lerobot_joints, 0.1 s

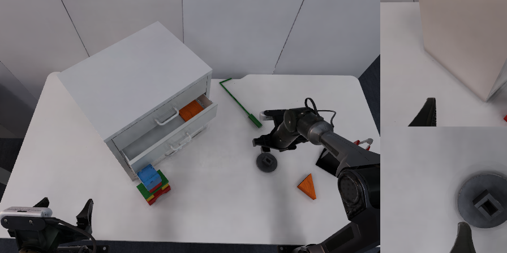R joints 7 101 -61 -2 48 4, 330 -266 110, 6 4 -100, 8 -100 -3, 55. L joints 1 1 -28 -4 62 3, 113 294 293, 86 -4 -51, -4 -100 1, 99. Camera -11 6 892, 48 0 -88, -1 -100 -1
{"right_j1.pos": 7.0, "right_j2.pos": 101.3, "right_j3.pos": -61.3, "right_j4.pos": -1.6, "right_j5.pos": 48.5, "right_j6.pos": 3.5, "right_grip.pos": 55, "left_j1.pos": 0.7, "left_j2.pos": 0.6, "left_j3.pos": -28.0, "left_j4.pos": -4.1, "left_j5.pos": 61.9, "left_j6.pos": 2.7, "left_grip.pos": 100}

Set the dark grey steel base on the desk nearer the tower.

{"right_j1.pos": 6.9, "right_j2.pos": 103.7, "right_j3.pos": -60.0, "right_j4.pos": -3.4, "right_j5.pos": 47.3, "right_j6.pos": 7.2, "right_grip.pos": 55, "left_j1.pos": 0.7, "left_j2.pos": 0.6, "left_j3.pos": -28.0, "left_j4.pos": -4.1, "left_j5.pos": 61.9, "left_j6.pos": 2.7, "left_grip.pos": 100}
